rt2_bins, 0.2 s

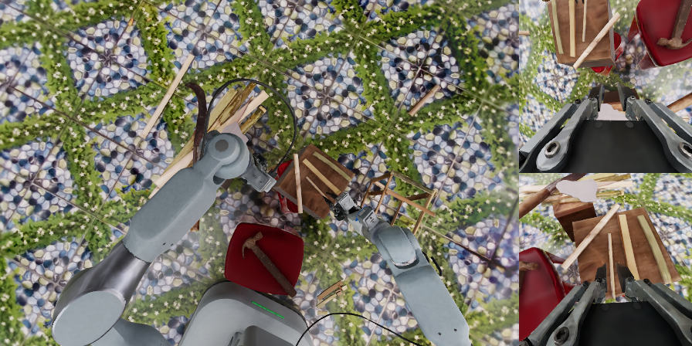R 595 36 435, 20 54 -82, 93 -36 -1, 18. L 557 287 540, 6 -28 -96, -96 23 -12, 28. Camera 509 282 1317, 6 2 -100, 44 -90 1

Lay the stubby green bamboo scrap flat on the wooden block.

0 128 128 128 128 128 128 208 128 128 128 128 128 128 183
